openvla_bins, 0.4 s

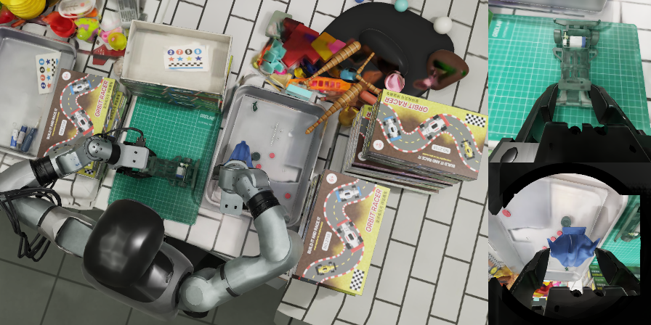R -14 20 1187, 5 -6 100, -98 -17 4, 70. L -233 7 1250, 65 24 72, -19 97 -14, 47. Camera 1256, 0 -14 -99

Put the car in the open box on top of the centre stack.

104 126 124 126 120 69 169 128 128 128 128 128 128 113
